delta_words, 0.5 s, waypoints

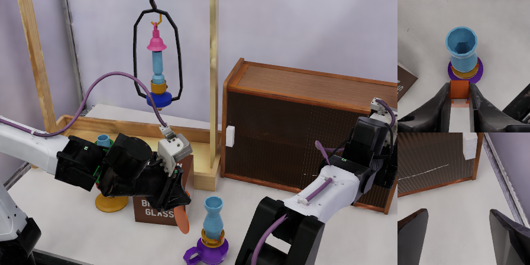R 386 629 806, 55 34 77, 81 0 -58, 60. L -34 654 740, 79 40 47, 50 5 -87, 15. Camera 884, 0 55 83, 100 0 0

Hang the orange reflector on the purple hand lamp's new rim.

R right 0 open 1 L right 27 down 7 away 13 tipnear 1 ccw 4 tipright 5 close 15
